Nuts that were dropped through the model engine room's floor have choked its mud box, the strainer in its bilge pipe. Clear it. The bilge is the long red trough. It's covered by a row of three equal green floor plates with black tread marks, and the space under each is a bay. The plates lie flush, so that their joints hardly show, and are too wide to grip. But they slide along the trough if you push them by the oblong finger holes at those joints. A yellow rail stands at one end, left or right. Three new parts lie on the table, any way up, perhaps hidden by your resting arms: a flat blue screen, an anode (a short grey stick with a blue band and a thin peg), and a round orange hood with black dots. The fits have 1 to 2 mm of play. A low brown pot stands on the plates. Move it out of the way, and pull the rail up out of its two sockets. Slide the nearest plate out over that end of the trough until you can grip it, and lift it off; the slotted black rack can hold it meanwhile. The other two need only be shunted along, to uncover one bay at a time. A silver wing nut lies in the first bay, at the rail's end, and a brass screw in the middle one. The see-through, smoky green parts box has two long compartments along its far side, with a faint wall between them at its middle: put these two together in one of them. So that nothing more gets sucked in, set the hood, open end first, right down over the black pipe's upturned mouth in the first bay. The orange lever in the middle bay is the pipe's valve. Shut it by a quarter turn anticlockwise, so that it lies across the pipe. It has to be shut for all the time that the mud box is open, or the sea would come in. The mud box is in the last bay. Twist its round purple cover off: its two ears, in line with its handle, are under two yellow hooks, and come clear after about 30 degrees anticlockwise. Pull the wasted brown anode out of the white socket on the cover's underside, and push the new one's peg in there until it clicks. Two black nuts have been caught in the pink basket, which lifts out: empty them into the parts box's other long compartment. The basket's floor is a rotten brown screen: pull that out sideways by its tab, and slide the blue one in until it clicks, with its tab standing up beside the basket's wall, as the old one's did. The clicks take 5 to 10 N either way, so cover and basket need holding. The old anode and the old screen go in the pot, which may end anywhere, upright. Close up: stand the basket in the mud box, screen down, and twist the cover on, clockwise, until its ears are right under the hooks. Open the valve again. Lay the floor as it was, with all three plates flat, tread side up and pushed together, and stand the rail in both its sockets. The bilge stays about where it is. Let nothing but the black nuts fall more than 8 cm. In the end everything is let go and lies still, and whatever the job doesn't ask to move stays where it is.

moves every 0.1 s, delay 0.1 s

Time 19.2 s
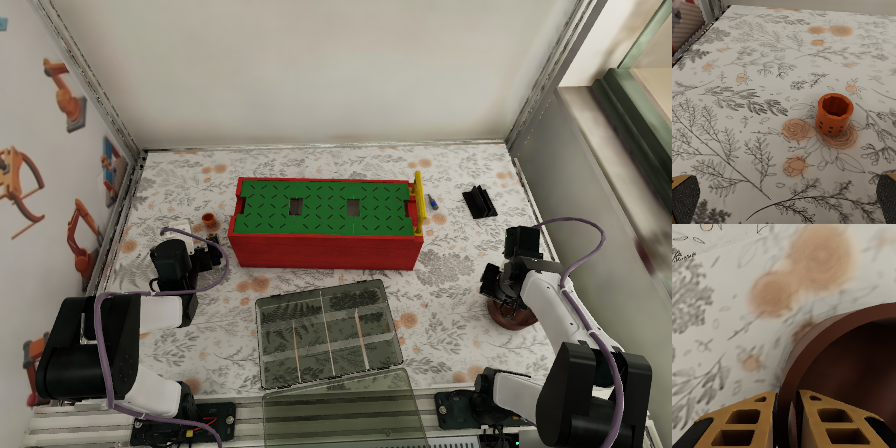C557 R595709344515595528589499455010 L413703376476543587597501525093

R502504493
R502504493
R502504493
R502504493
R502504493
R502504493498501499531
R502504493498501499531
R502503494498501499522
R502500497
R502500497
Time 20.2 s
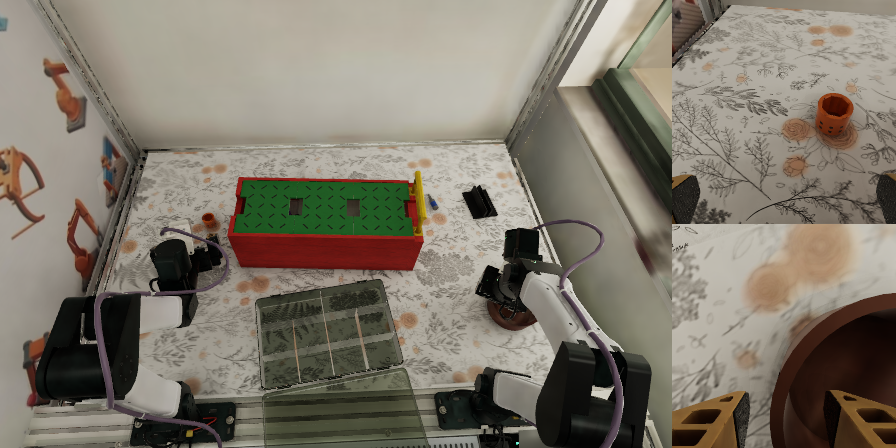C557 R595710343515595527589499455039 L413703376476543587597501525093

R502500497
R502500497
R502500497
R502500497
R502500497
R502500497
R502499498
R502499498
R502499498
R502499498
R502499498
R502499498
R502499498
R502499498
R501499498
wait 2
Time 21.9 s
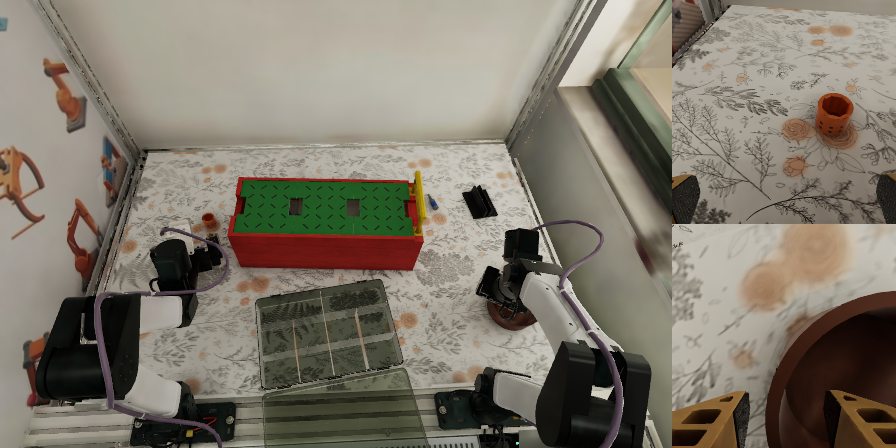C557 R596710343516595527589498455039 L413703376476543587597501525093

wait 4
R500495499
R500492499
R500483499
R500475501501500501500
R498467506505502503500
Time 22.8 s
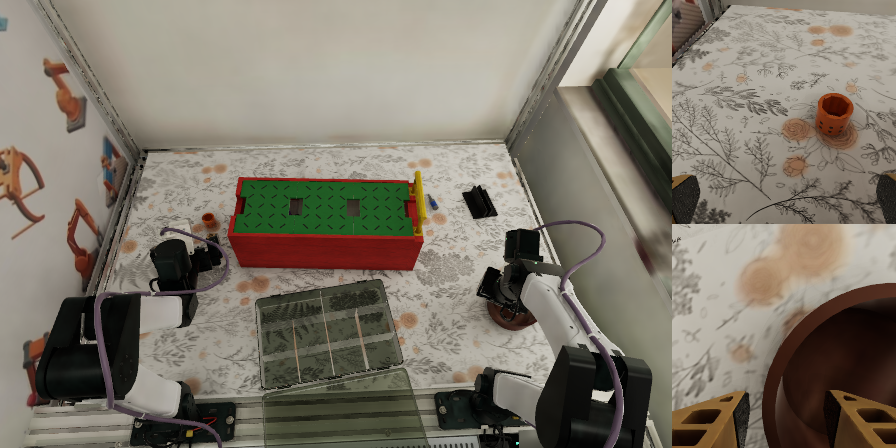C557 R596708342516595526589497455039 L413703376476543587597501525093

R495465509508503505500
R489469511511504509500
R484472514515506514500
R480475517518507518500
